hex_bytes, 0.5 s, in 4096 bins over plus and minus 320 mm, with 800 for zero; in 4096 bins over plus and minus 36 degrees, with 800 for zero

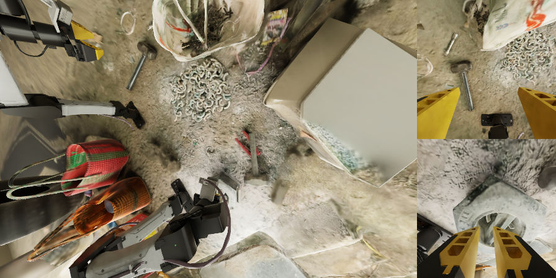R -166 479 -248, -1 100 -2, 100 1 -9, 21. L -573 268 360, 38 87 31, 61 1 -79, 94. Camera 573, -37 93 -1, 93 37 0

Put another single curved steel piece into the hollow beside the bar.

8E77636C97EB8149A6835800800800800800800000
